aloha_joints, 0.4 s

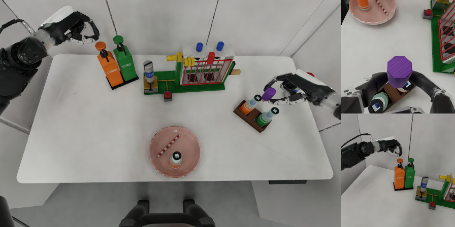R joints -23 -72 24 1 23 2 23, 442 -347 197, -3 62 -79, 98 16 9, 26, tips 5 125 183, 7 174 178, 0 118 110, -25 125 117, -49 124 113. L joints -64 51 -53 28 -14 4 -12, 637 227 255, 16 -63 -76, 94 -15 32, 0, tips 1 145 180, 3 157 179, 10 119 114, 34 124 118, 58 125 113. Camera 151 2 717, 40 -3 -92, -2 -100 3
[-1.114, 0.885, -0.918, 0.481, -0.251, 0.076, -0.208, 0.00, 0.001, 0.145, 0.180, 0.003, 0.157, 0.179, 0.010, 0.119, 0.114, 0.034, 0.124, 0.118, 0.058, 0.125, 0.113, -0.406, -1.259, 0.419, 0.020, 0.395, 0.041, 0.400, 0.27, 0.005, 0.125, 0.183, 0.007, 0.174, 0.178, 0.000, 0.118, 0.110, -0.025, 0.125, 0.117, -0.049, 0.124, 0.113]

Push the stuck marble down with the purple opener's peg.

[-1.114, 0.885, -0.918, 0.481, -0.251, 0.076, -0.208, 0.00, 0.001, 0.144, 0.181, 0.003, 0.156, 0.179, 0.010, 0.119, 0.114, 0.034, 0.124, 0.118, 0.058, 0.125, 0.113, -0.194, -1.412, 0.350, -0.190, 0.204, -0.096, 0.207, 0.00, 0.005, 0.125, 0.183, 0.007, 0.174, 0.178, 0.000, 0.118, 0.110, -0.025, 0.125, 0.117, -0.049, 0.124, 0.113]
